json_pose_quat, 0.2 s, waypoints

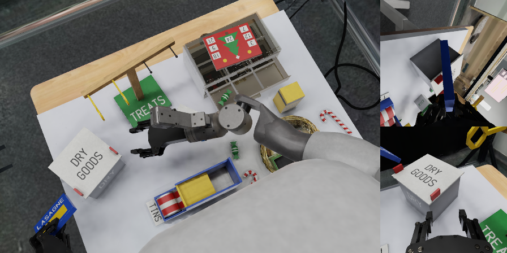R 371 58 121, 32 86 -38, 94 -35 0, 45. L 259 281 176, 72 -28 -63, 69 33 64, 12. Camera 123 31 1012, 24 -12 -96, -44 -90 0
{"right": {"position": [0.371, 0.058, 0.121], "rotation": [0.316, -0.683, -0.474, -0.457], "gripper": 0.045}, "left": {"position": [0.259, 0.281, 0.176], "rotation": [0.409, 0.564, 0.706, 0.127], "gripper": 0.012}}

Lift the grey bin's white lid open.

{"right": {"position": [0.370, 0.066, 0.121], "rotation": [0.324, -0.675, -0.482, -0.455], "gripper": 0.044}, "left": {"position": [0.259, 0.281, 0.177], "rotation": [0.409, 0.563, 0.707, 0.127], "gripper": 0.000}}
